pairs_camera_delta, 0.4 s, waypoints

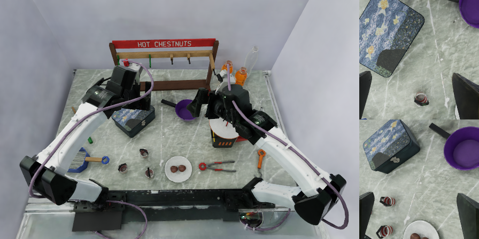R 77 -50 800, -50 -41 76, 85 -6 53, 89. L -165 -70 836, 14 -23 96, 99 13 -11, 89. Camera 953, 3 -52 -85

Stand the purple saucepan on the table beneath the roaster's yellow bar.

R: position x=-10 y=-4 z=+24 rotation rx=+0.3 ry=+0.3 rz=-5.5 grip=-33 | L: position x=-12 y=+12 z=+5 rotation rx=-1.4 ry=-2.1 rz=-5.0
